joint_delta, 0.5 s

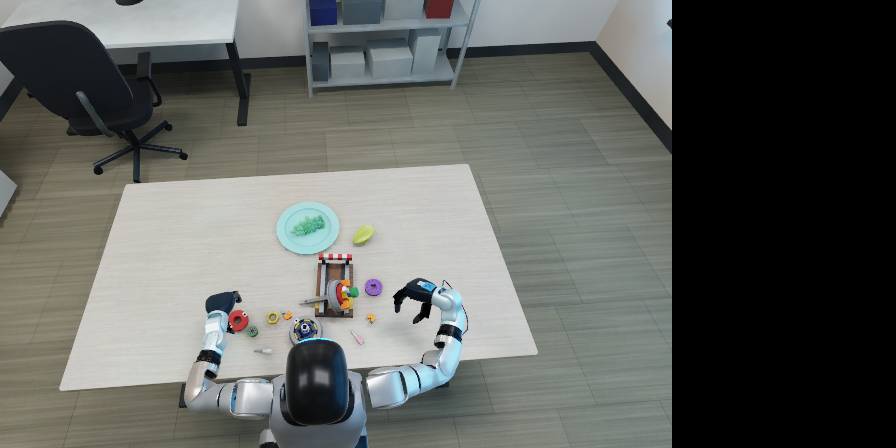R joints -27 -62 -3 38 9 -52 63, 228 -259 149, -63 53 -57, 65 76 -1, 45, tips -56 55 113, -54 108 120, -62 49 36. L joints -18 52 -17 8 24 14 -9, 300 266 65, -5 -17 -98, 99 -13 -3, 87, tips 10 29 122, 11 134 131, 42 42 54. Camera -154 -32 1215, 56 -3 -83, -7 -100 -1

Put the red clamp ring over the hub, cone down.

R500500500500500500500504t500501500i500500500 L491474490553509484536505t500501500
